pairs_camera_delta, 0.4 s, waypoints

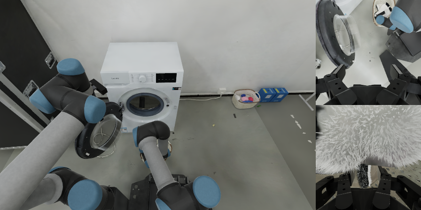R -35 570 1451, 31 70 64, 90 0 -44, 43. L -307 46 737, -2 62 79, 76 52 -39, 85. Camera 1530, 1 -63 -78

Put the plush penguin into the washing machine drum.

R: position x=-1 y=+0 z=+0 rotation rx=+0.1 ry=+0.0 rz=+0.0 grip=-40 | L: position x=+0 y=+0 z=+0
